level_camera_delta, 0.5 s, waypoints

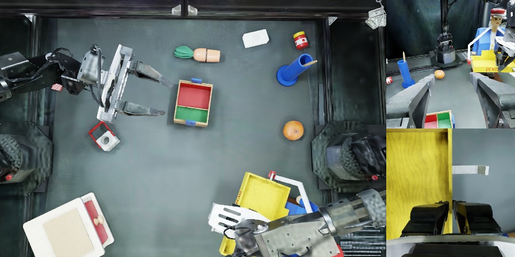R 125 694 -125, -6 100 1, -93 -6 35, 4. L -39 563 123, 97 1 -26, -26 -2 -97, 49. Camera 835, 4 99 11, 100 -4 0

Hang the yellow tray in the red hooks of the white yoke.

R502521501501499498496 L500500500500500500501
